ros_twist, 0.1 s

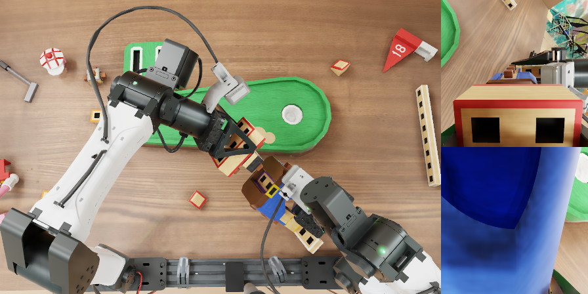R 163 -152 132, 53 17 -83, 69 -65 31, 43. L 239 -16 250, -21 -83 -51, -65 -27 71, 64. Camera 32 22 907, 28 1 -96, -1 -100 -1

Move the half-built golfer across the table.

right_twist: {linear: {x: 0.000, y: 0.000, z: 0.000}, angular: {x: 0.00, y: 0.00, z: 0.00}}
right_gripper: {position: 0.030}
left_twist: {linear: {x: 0.000, y: 0.000, z: 0.000}, angular: {x: 0.00, y: 0.00, z: 0.00}}
left_gripper: {position: 0.050}
